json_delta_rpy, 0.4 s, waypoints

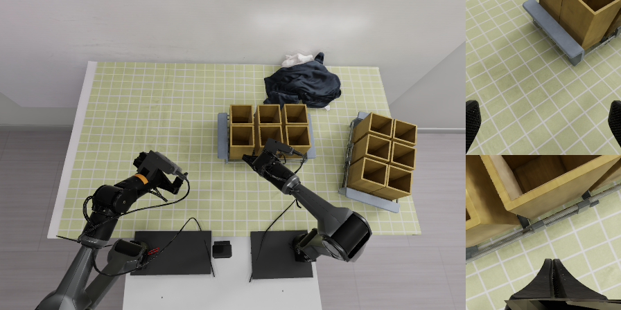R 273 -149 131, 29 -11 -95, -44 -90 -3, 0. L 241 150 250, 56 -43 -71, -61 -79 -1, 99. Camera 3 0 982, 35 -5 -94, -4 -100 4

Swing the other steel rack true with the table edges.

{"right": {"position": {"x": -43.4, "y": -166.0, "z": -14.8}, "rotation": {"roll": -7.9, "pitch": 6.6, "yaw": -13.9}}, "left": {"position": {"x": 0.0, "y": 0.0, "z": 0.1}, "grip": 1.00}}
